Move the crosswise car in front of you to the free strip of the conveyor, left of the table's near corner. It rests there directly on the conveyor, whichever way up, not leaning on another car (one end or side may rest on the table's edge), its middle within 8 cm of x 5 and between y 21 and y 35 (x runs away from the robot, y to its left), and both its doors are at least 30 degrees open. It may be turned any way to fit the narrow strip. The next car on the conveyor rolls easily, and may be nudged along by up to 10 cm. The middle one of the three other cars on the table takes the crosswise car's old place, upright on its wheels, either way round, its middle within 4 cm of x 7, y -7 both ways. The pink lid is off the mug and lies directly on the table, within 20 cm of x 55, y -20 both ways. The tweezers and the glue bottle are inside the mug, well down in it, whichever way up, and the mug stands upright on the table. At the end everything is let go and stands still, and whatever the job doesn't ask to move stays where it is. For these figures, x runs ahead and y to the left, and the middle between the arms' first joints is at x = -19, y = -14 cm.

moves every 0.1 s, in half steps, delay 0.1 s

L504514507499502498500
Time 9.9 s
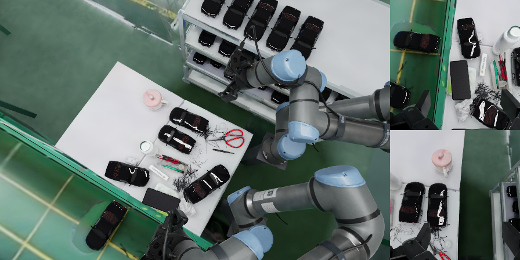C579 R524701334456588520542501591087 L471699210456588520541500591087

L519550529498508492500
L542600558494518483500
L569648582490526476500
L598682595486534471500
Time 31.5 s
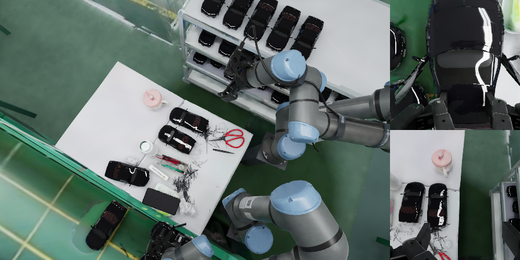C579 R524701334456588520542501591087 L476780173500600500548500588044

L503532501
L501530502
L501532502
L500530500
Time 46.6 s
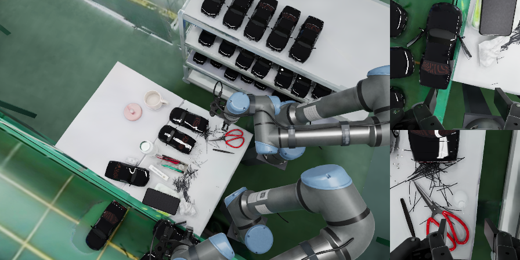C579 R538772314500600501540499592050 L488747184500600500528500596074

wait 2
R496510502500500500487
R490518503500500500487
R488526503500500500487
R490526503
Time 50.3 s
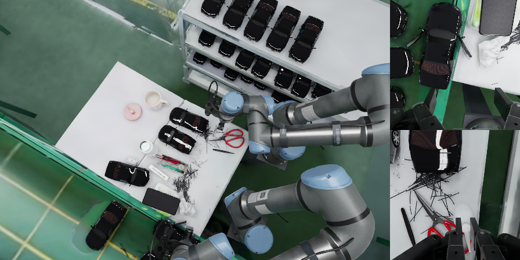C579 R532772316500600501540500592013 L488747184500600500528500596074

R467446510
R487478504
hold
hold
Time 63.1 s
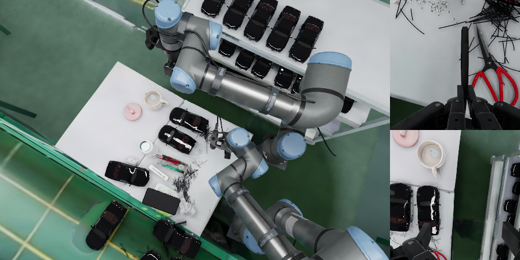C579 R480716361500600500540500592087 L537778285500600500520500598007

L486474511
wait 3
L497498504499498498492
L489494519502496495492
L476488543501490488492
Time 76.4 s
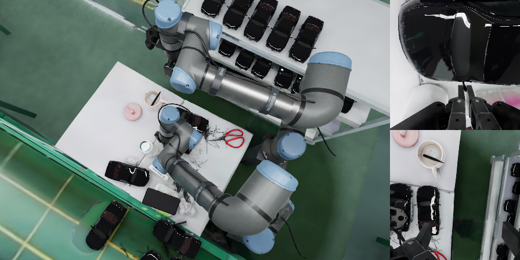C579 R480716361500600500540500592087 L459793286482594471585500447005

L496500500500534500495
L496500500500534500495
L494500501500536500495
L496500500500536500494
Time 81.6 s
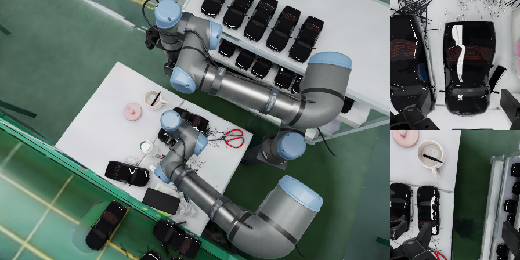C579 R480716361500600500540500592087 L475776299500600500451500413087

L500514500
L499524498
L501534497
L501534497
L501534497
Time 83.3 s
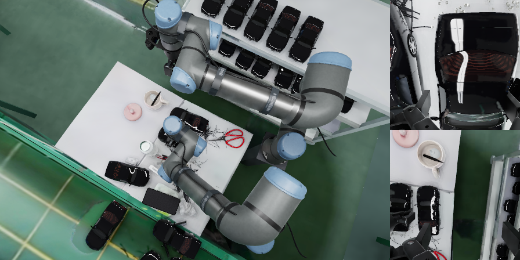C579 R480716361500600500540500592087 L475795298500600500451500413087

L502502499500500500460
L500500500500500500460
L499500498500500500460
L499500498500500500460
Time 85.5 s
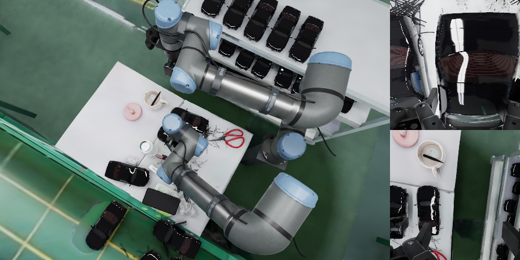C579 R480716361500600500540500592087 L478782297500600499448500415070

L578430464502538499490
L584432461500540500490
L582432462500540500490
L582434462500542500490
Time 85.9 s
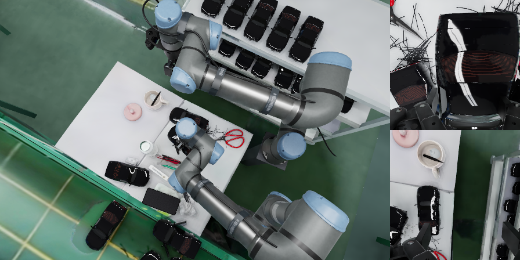C579 R480716361500600500540500592087 L494768289500600499427500432070

L581434460502540499490
L550458475502526499490
L521482492501510502490
L501500502
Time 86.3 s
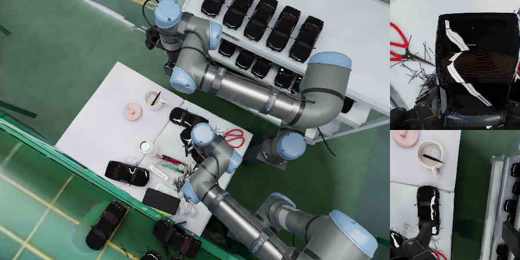C579 R480716361500600500540500592087 L504760284500600500416500446070

hold
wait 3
L501500497500502500490
L502502490500506500490
L503508479500512500490
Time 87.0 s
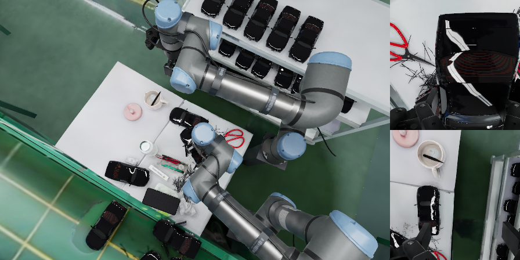C579 R480716361500600500540500592087 L504760283500600500415500447070

L506512466500520500490
L508518456500526500490
L512520447500530500490
L514524442500534500490
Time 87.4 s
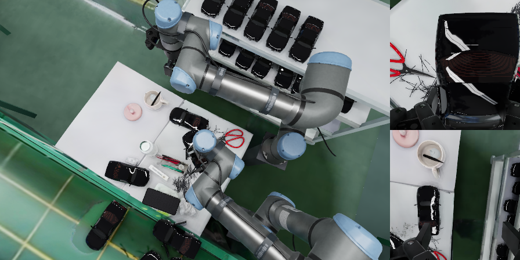C579 R480716361500600500540500592087 L505763276500600500408500461070

L518528436500538500490
L520532432500542500490
L524536430500542500490
L527538433500544500490
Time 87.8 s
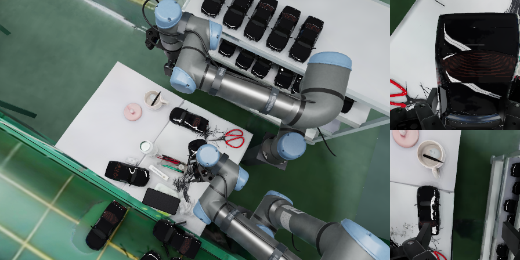C579 R480716361500600500540500592087 L509768266500600500402500482070

L530540434500544500490
L533542435500544500490
L533542439500542500490
L531542445500540500490
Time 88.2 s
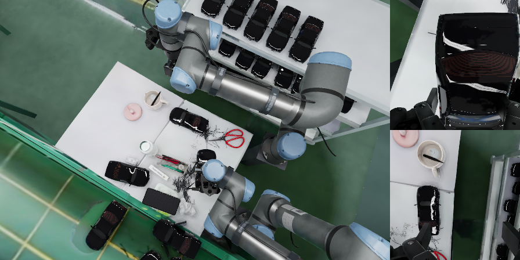C579 R480716361500600500540500592087 L515776253500600500401500510070

L530540452500538500490
L530536456500534500490
L526532463500530500490
L521526470500524500490
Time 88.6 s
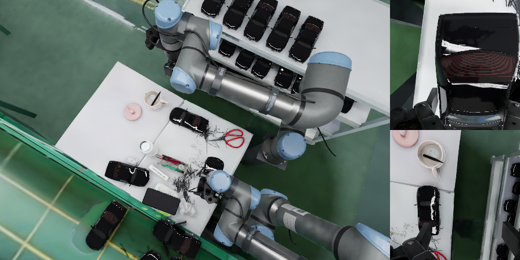C579 R480716361500600500540500592087 L520783245500600500406500534070

L515522480500518500490
L510512488500510500490
L504506494
hold
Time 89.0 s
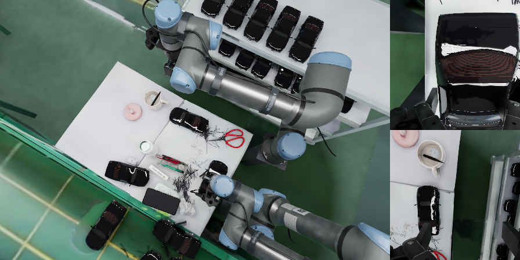C579 R480716361500600500540500592087 L523786241500600500410500543070

hold
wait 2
L500508500
L500518500
L500524500
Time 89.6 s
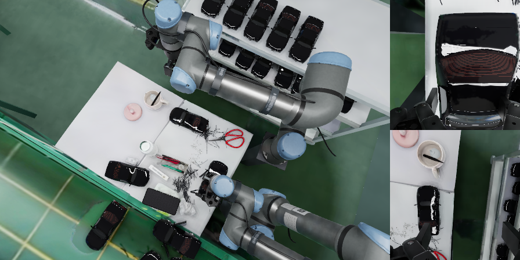C579 R480716361500600500540500592087 L523787241500600500410500543070

L500524500
L500522500
L500522500
L500520500
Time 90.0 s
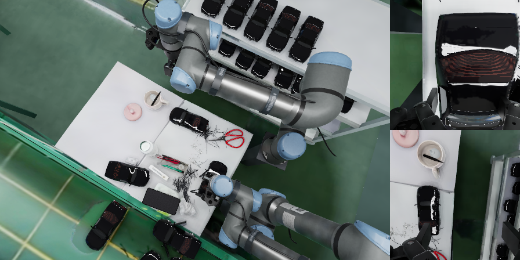C579 R480716361500600500540500592087 L523791241500600500410500543070

L500516500
L500508500
L500504500
L500500500500500500517
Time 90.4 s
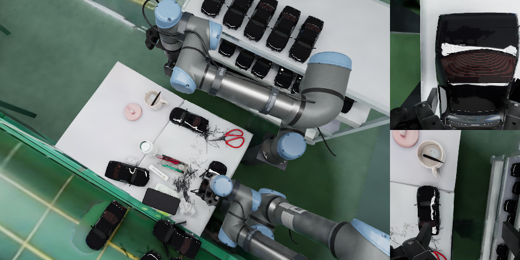C579 R480716361500600500540500592087 L523794241500600500410500543070

L500500500500500500517
L500500500500500500517
L500500500500500500512
L500492500
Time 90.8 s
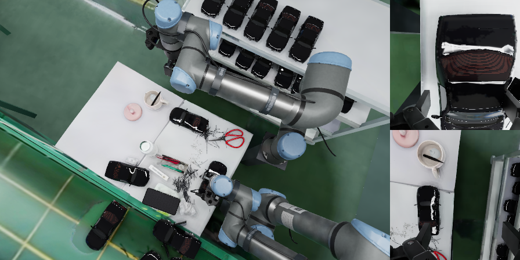C579 R480716361500600500540500592087 L523794241500600500410500543087

L500484500
L498464501
L498450501
L479436508501500502460
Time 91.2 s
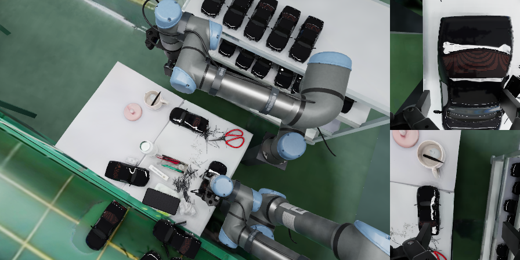C579 R480716361500600500540500592087 L523790241501600500410501543087

L461434515500500500460
L436432524500500500460
L426436527500500500460
L419436531500500500461
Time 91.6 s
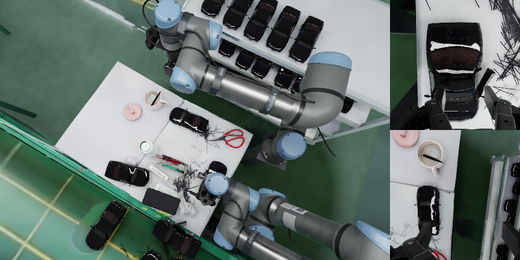C579 R480716361500600500540500592087 L515778244500600500410500543049

L421438530500500500466
L450460520500500500480
L479484508
hold
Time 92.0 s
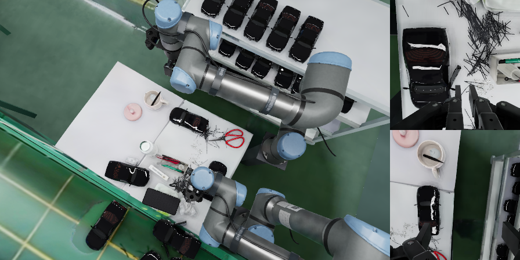C579 R480716361500600500540500592087 L504768248500600500410500543012

hold
L498510501500500500487
L495522504500500500487
L494532505500500500488
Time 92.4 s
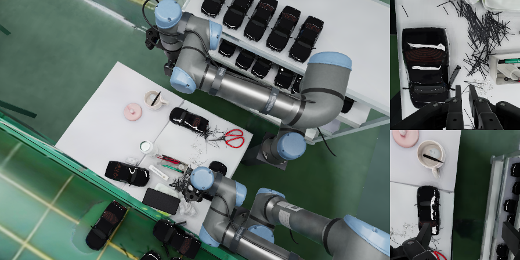C579 R480716361500600500540500592087 L503769249500600500410500543006

L494532505
L494532505
L494532505
L494532505
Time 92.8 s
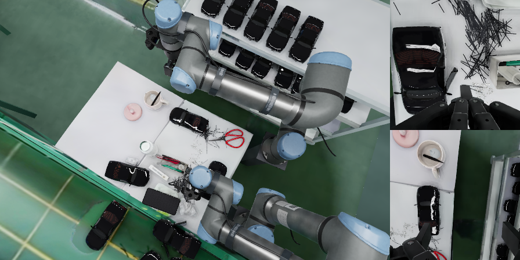C579 R480716361500600500540500592087 L502775250500600500410500543000

L494530505
L495530507
L496530506499498498500
L495532504
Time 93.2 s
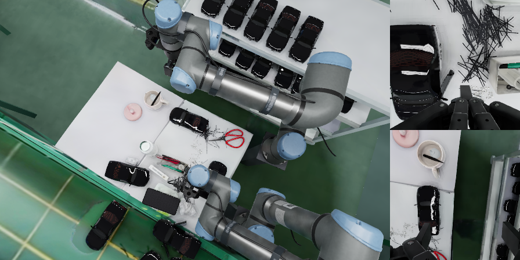C579 R480716361500600500540500592087 L500781251500600500410500543000

L495532504
L497532504
L499532503
L500534500
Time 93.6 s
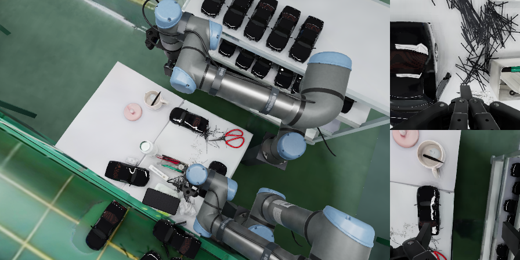C579 R480716361500600500540500592087 L499786251500600500409500542000

L500534500
L502534499
L502532499
L507528496
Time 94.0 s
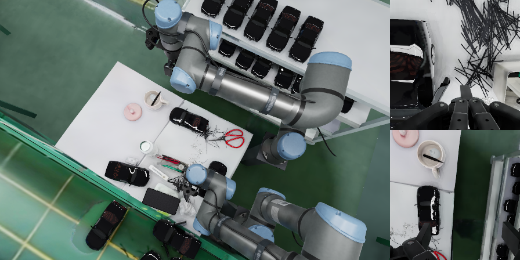C579 R480716361500600500540500592087 L499792251500600500409500542000

L512522492
L517512489
L518506487
L518500487
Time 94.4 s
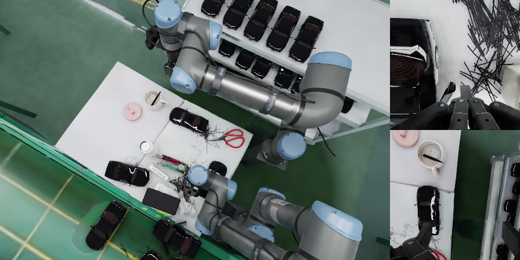C579 R480716361500600500540500592087 L501795250501600500409501542000

L520500486
L521500488
L522500487
L517500489
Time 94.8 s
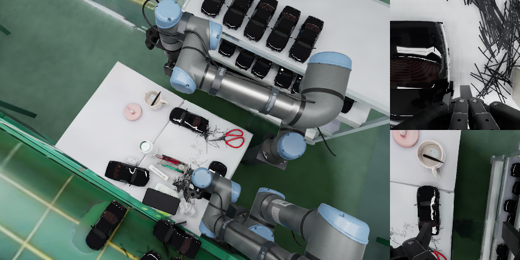C579 R480716361500600500540500592087 L505795248500600500409500542000

L512500492
L505502497
L505502497
L504502498
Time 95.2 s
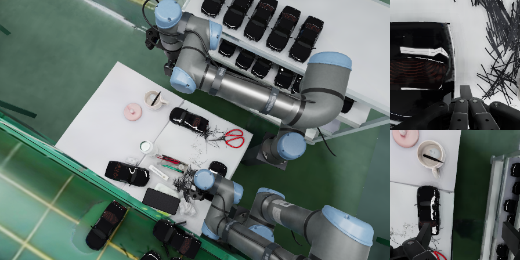C579 R480716361500600500540500592087 L506795247500600500409500542000

L504500498
L498494501
L491486504
L489454505501500502540
L494426505501500502540
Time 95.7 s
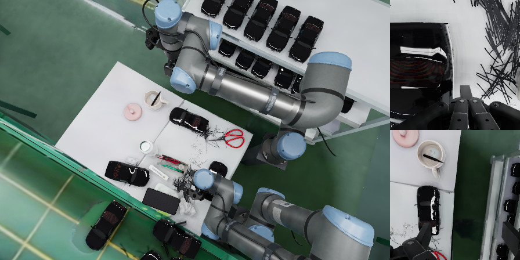C579 R480716361500600500540500592087 L506793247501600500409501542000

L514404502501500502540
L530402501500500500540
L542398499500500500540
L542398499500500500540
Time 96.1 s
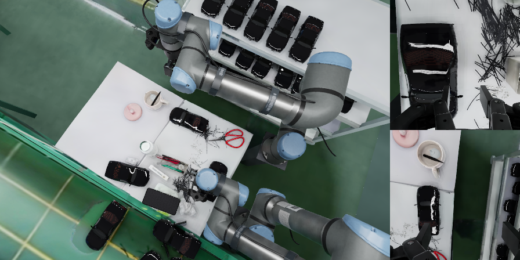C579 R480716361500600500540500592087 L510775247501600500409501542054

L545400500501500502533
L543402501501500502519
L527438500501500502506
L509472500
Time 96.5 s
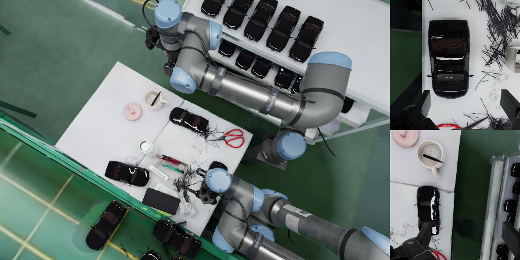C579 R480716361500600500540500592087 L518758247500600500409500542087

hold
hold
hold
hold
